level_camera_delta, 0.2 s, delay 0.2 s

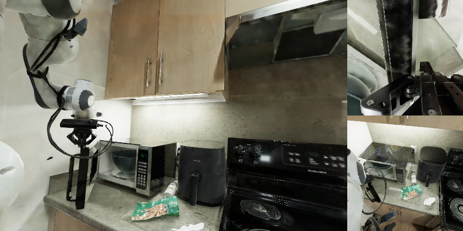R -458 133 718, -12 96 27, -94 -1 -35, 0. Camera 391, 0 -8 100, 100 -4 0

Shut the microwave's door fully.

R562497521501524499499
